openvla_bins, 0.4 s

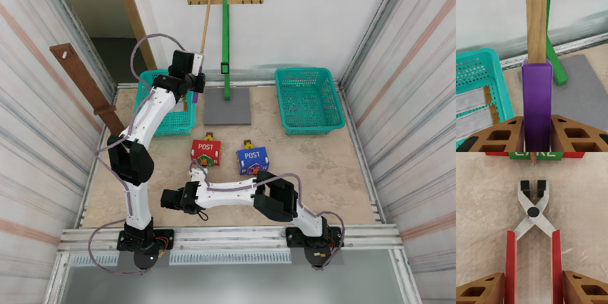R -100 150 954, 4 -8 100, 100 1 -4, 40. L -115 -277 949, 20 -36 91, 97 23 -12, 16. Camera 950, -1 -49 -87

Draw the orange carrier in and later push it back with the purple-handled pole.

128 128 126 128 128 128 107 128 128 128 128 128 128 0
